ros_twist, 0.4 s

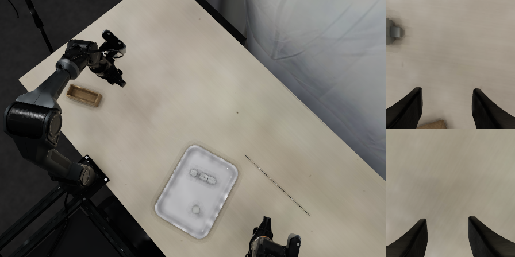R 269 -228 96, 6 -9 -99, -86 -51 0, 39. L 300 499 103, 20 11 -97, 10 -99 -9, 47. Camera 221 10 1023, 15 17 -97, 73 -68 0

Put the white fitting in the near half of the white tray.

right_twist: {linear: {x: 0.000, y: 0.000, z: 0.000}, angular: {x: 0.00, y: 0.00, z: 0.00}}
right_gripper: {position: 0.039}
left_twist: {linear: {x: 0.035, y: 0.133, z: 0.006}, angular: {x: -0.06, y: -0.10, z: 0.05}}
left_gripper: {position: 0.047}
